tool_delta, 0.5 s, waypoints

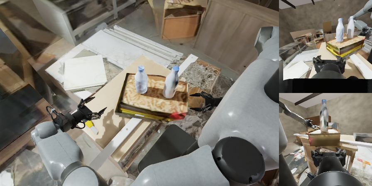R 300 780 458, -95 25 17, 18 0 98, 89. L -208 706 410, 55 37 75, 77 13 -63, 89. Camera 802, 0 83 55, 100 0 0

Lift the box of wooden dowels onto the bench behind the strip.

R500500500 L482498614481507522500
